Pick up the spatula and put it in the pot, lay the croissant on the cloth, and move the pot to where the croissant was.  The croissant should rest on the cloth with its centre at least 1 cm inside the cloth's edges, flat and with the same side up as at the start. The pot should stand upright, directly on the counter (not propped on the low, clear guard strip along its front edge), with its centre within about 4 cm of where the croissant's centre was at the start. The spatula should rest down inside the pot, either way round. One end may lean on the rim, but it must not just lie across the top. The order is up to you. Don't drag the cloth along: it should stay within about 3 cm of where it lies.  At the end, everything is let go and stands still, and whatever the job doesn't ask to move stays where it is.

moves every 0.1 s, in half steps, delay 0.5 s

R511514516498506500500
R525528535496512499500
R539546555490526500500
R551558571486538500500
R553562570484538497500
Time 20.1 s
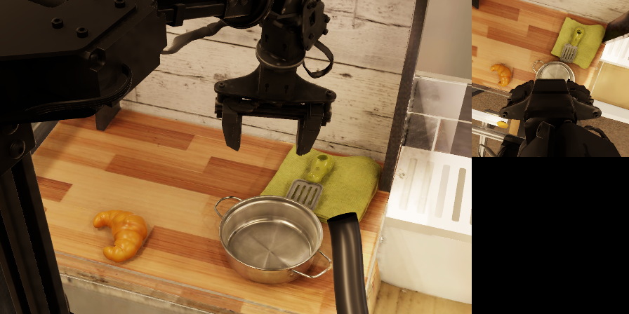C542 R506611379495599515400494507049

R548562565485536495500
R536558551487528496500
R524558537488522498500
R513552520492512499500
R506544511
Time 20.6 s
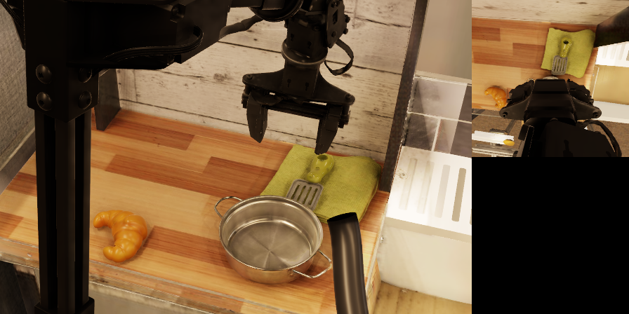C542 R514620391496600508405494531049

R503524507
R505510509
R503504507
R503504507
R503504507
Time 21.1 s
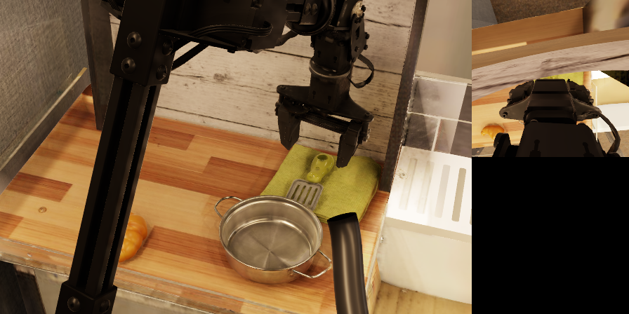C542 R520632397497600500412497547049

R503504507
R501502506
R501502504
hold
hold
hold
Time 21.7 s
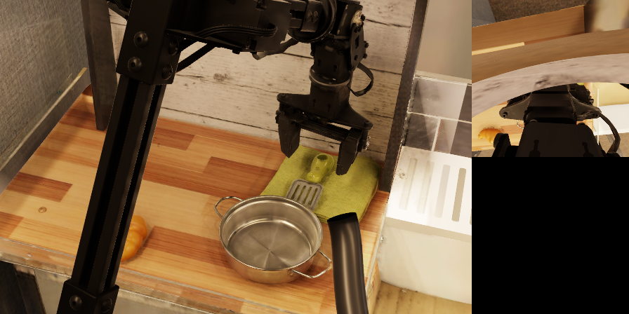C542 R520633397498600500412498548049

R500512502500500498489
R500524502502500498489
R498530500500498500494
R496528497
R495524495
R495520495
R494512497
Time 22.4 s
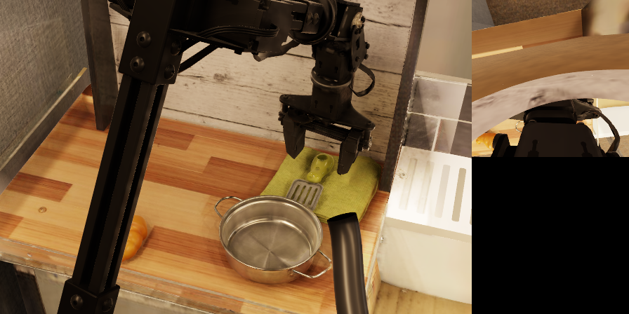C542 R522635399500600503412499548039

R495508495
R495504495
R494504497
R497504495
R497504495
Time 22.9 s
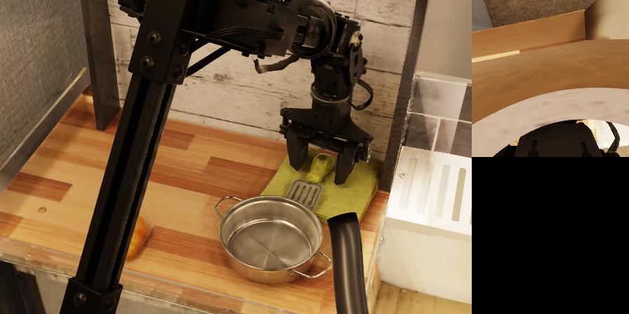C542 R522639399500600503412499548039

R496502497
hold
hold
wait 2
R500500498500500502461
R500500498500500502461
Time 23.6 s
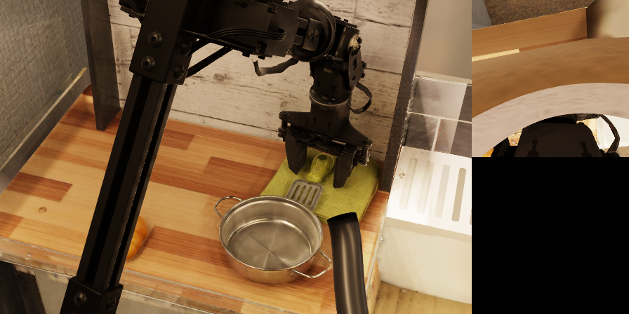C542 R521640399500600502412499548039

R500500500500500500475
R500500498500500500479
R500500500500500500479
R500500500500502500479
R503490505
R505478509
R505460509
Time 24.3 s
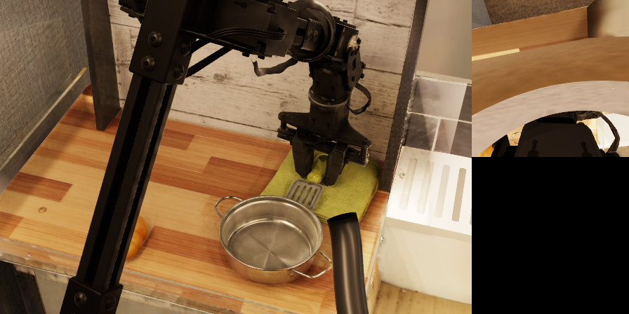C542 R521640399500600502412499548021

R507444509
R500432502512482502490
R496422497524464502490
R478440472532452501490
R464466447536446500490
R460480438539444496490
R461484441541446495490
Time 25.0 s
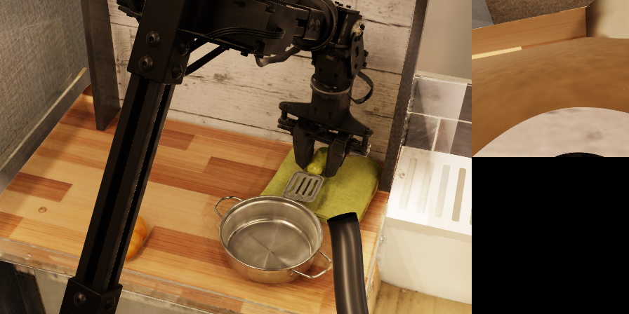C542 R521633399498600502409498542021

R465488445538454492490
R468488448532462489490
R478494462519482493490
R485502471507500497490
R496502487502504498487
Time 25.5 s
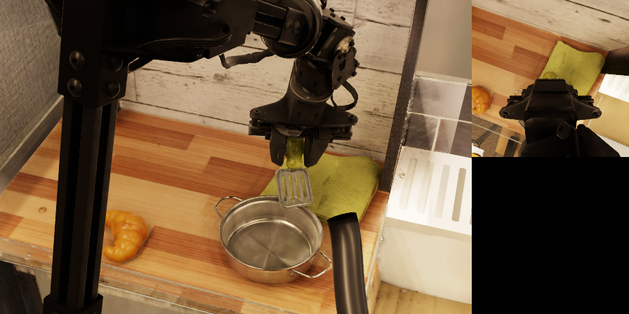C542 R510626389488595529401491487021

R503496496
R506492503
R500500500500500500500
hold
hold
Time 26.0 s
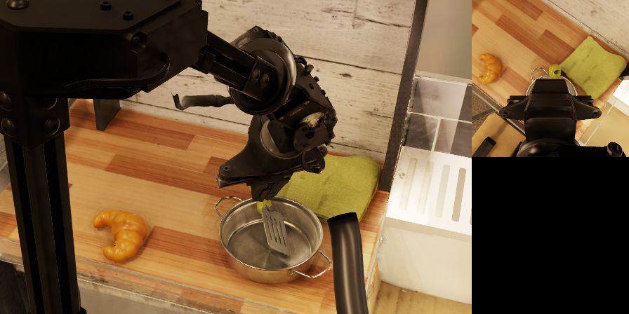C542 R504627380484591539405497470000

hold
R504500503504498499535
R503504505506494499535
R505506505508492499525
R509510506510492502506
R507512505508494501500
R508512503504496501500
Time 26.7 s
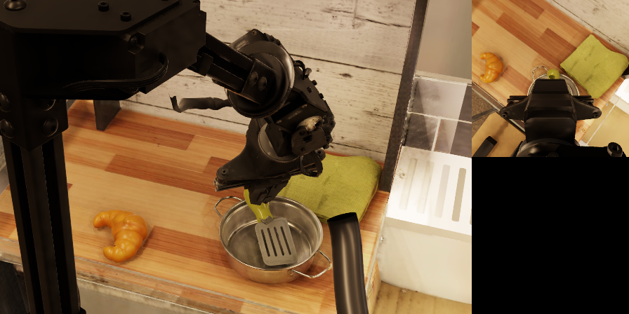C542 R504627380484590540405497468009

R506506503
R506502501
R506498501
R506498503
R506498503
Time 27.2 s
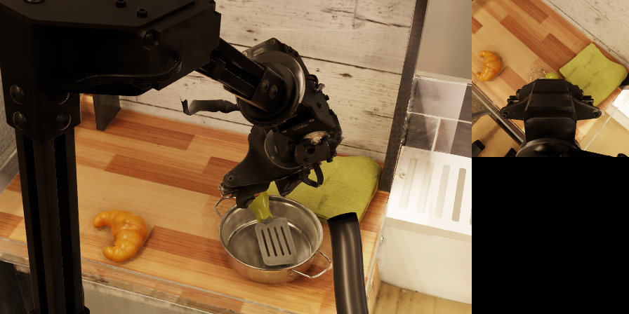C542 R504628382480587545408500460033

R506500501
R504500501
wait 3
R499512506
R500524512
R498528512
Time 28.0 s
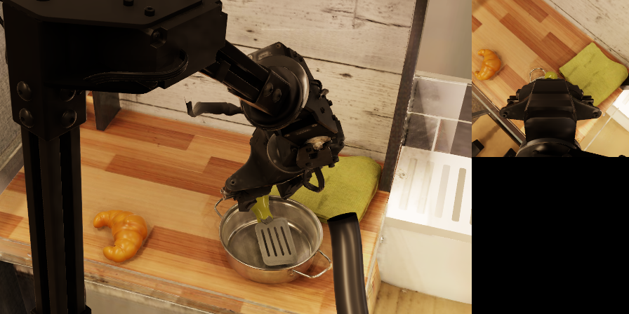C542 R504629381480587545408499461033

R496522512
R496516512
R496514512
R497508508
R497504504
R495502503
R495502503
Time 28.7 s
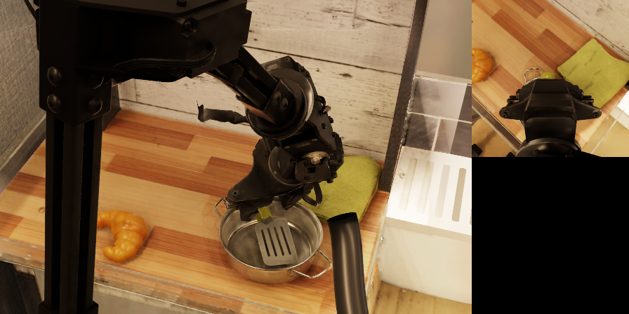C542 R505634383481587545407499463033

R498502502
R498502502
hold
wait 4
R500500500500500500466
R500500500500500500466
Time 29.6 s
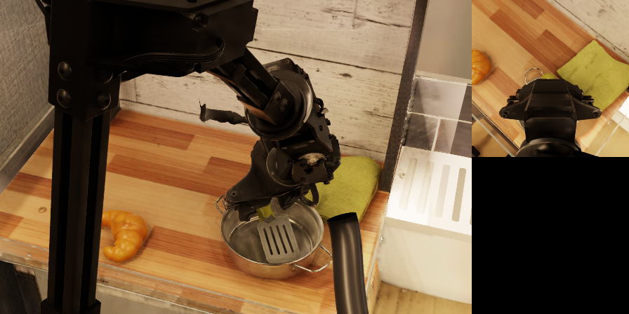C542 R505635384481587545408499462033

R500498500500500500479
R500498500500500500480
R500500500500502500480
hold
hold
hold
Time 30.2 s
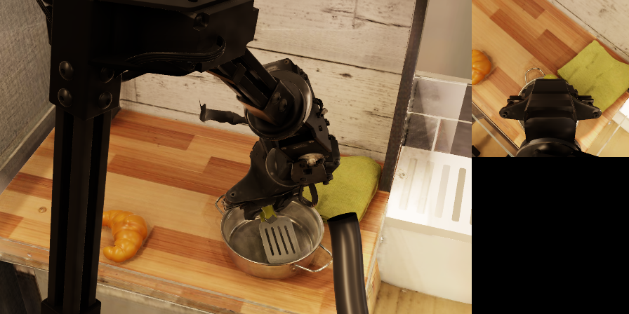C542 R505635384481587545408499462021

hold
R500484498
R500470498498500500490
R500478488496498497490
R501488482496496497490
R498506486
R496516489
R497520491
R497520493
R499514496
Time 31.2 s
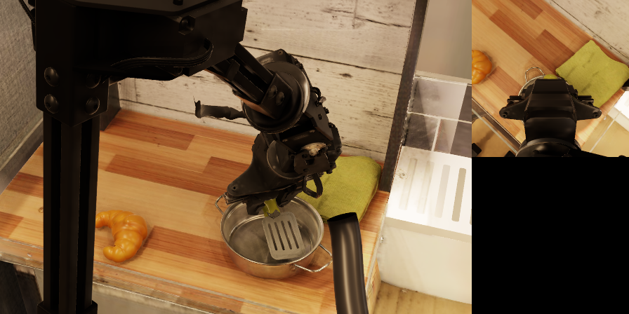C542 R506633383484589543408502462021

R499506496
R499504496
R499504496
R499504494
R501504496
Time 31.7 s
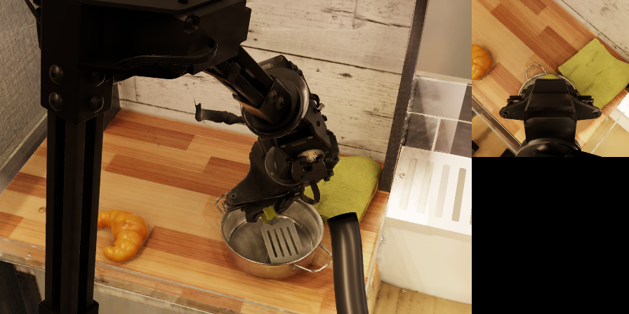C542 R505635382482589543408501460021

R501502496
hold
hold
hold
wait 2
R498500500498500500529
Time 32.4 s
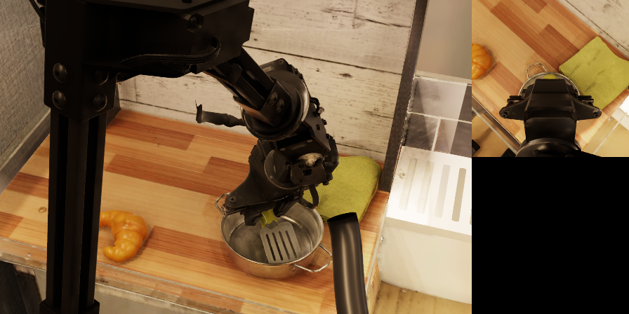C542 R505636382482589542408500461021

R498500500498500500529
R500498502500500500524
R498498502500500500505
R498476500496500497500
R498454500492502497500
R465450500483500491500
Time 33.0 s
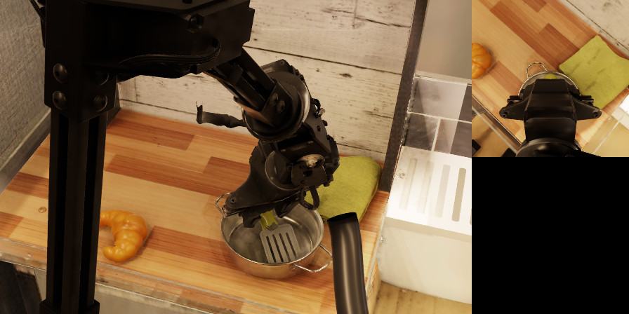C542 R505636382482589542408500461043

R428458504474498487500
R398474505470494487500
R388488501468494486500
R393494498468492486500
R401496498469492489500
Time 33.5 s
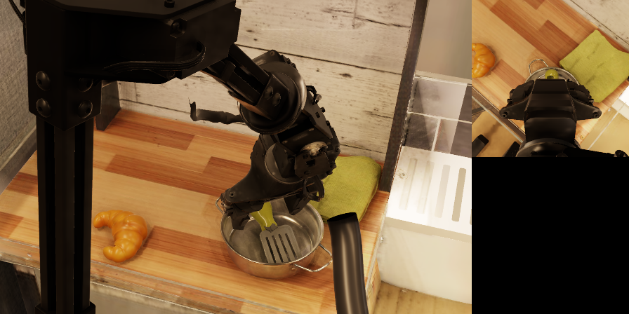C542 R504631380486593535406498467048

R423506499479494490500
R439514504485494491500
R465526500490496496500
R486532502496496499500
R498520502
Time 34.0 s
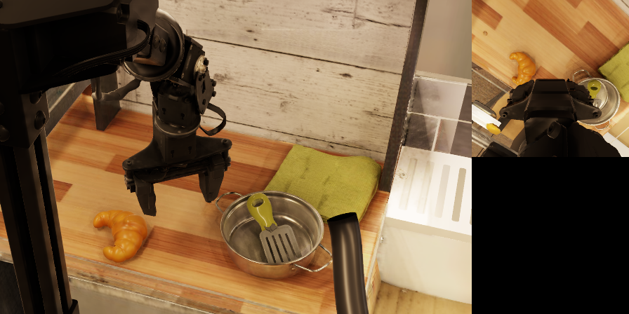C542 R480628379496600506405498468048

R500510500
hold
hold
R498516500
R496532499
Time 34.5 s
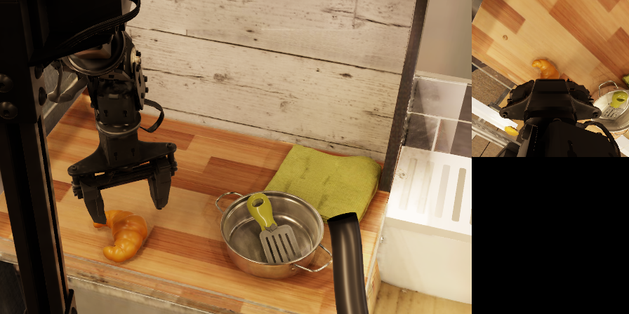C542 R473633380499600500406499466048

R496538497
R496534497
R498526498
R498520498
R498512500
R498506500
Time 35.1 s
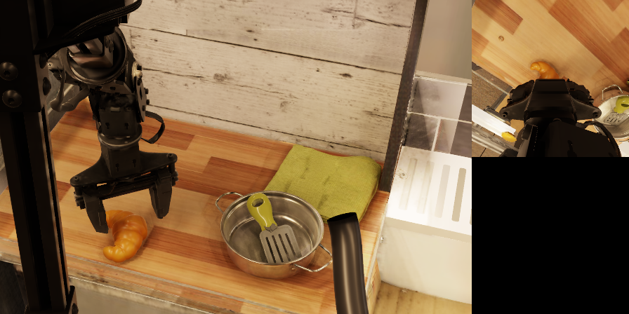C542 R473637380499600500406499466048

hold
hold
hold
R498500500500498498460
R498500500500498498460
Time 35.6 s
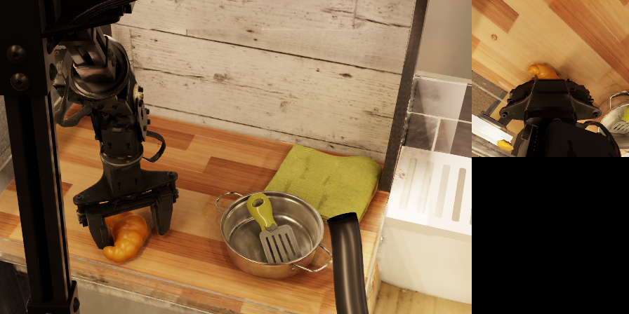C542 R472641380499600500406499465048

R498500500500500500465
R500500500500500500467
R502500500500500500468
R500500500500500500468
R500474500
R500446500
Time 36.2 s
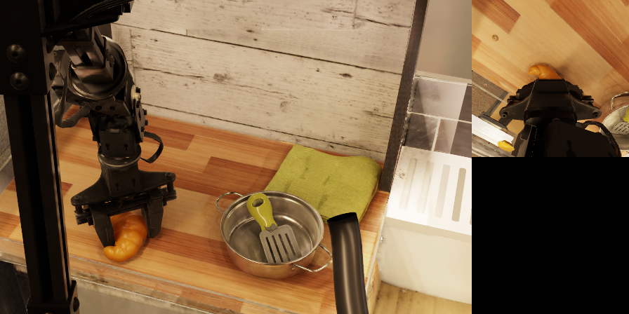C542 R472641380499600500406499465033

R519422507
R539410521
R575440537
R604474544
R617490540
R616498536
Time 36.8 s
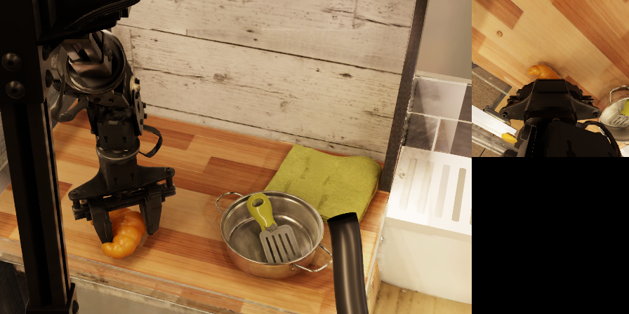C542 R472637378499600497406498466032

R610498535
R604498532
R595498526
R589498525
R578506521
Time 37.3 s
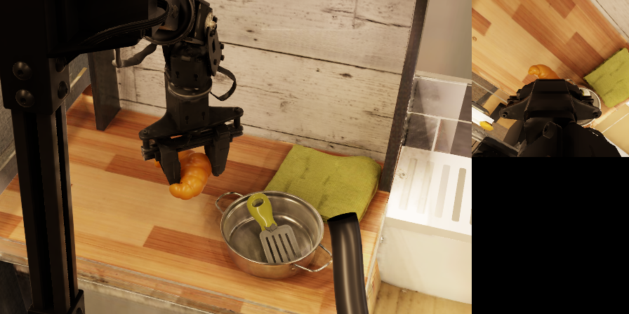C542 R494627388499600501407500464032

R570512520
R545528510
R524542502
R511544498
R508538499
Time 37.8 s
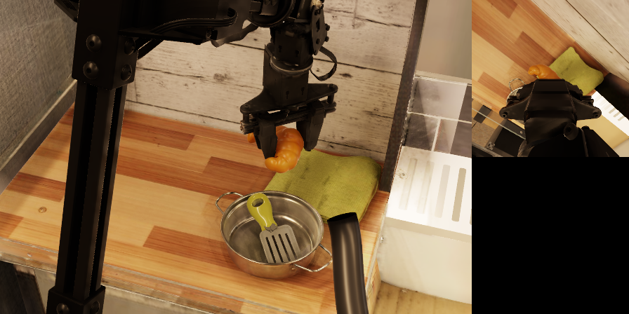C542 R515627396499600502406500465032

R506528499
R505524497
R505514497
R505506497
R507500497
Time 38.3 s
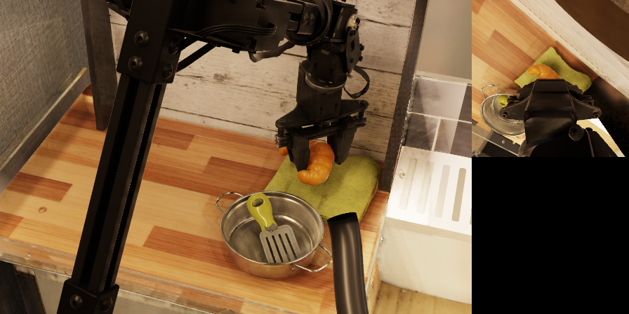C542 R520635398499600501406499466032

R507500497
R507500497
R504498499
R504500499
hold
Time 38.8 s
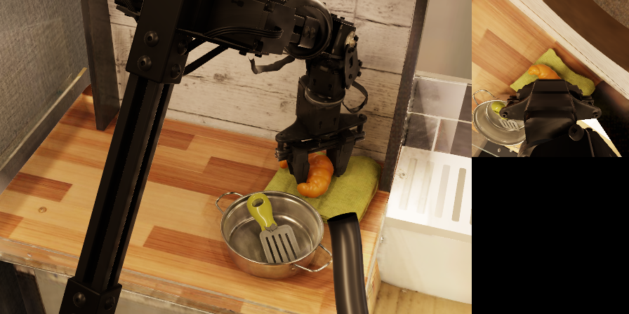C542 R520639398499600500406499466032

hold
hold
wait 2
R500500500498498500517
R500498500498498500517
R498500498500500500515
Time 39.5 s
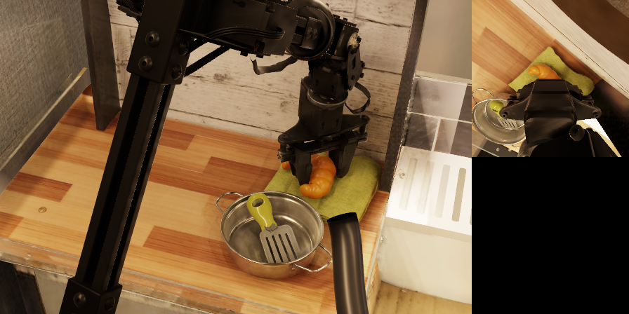C542 R521639398499600500406499465032

hold
R498476500
R498452500
R497440471499506504500
R497432445501512506500
R495454424500530514500
R492480417498544524500
